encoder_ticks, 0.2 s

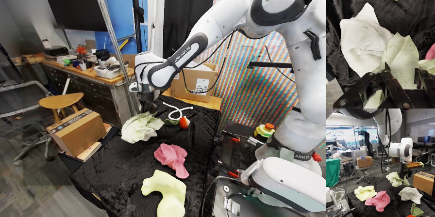R joints -21 37 32 -103 -24 131 -55, 637 83 173, -4 0 -100, -97 22 4, 36. Camera 283 538 616, 41 -71 -57, -86 -51 2
1809,2465,2410,876,1775,3542,1421,36

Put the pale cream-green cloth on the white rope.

1775,2427,2396,821,1787,3589,1448,0
